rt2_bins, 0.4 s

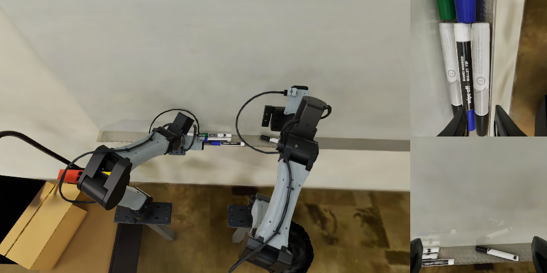R 270 -259 311, 85 -1 -53, -3 -100 -2, 98. L 279 91 48, 45 -1 -89, -89 0 -45, 25. Camera -177 -42 965, 47 3 -88, 4 -100 -1

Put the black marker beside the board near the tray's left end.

0 128 128 128 128 128 128 0 133 127 120 128 129 127 191
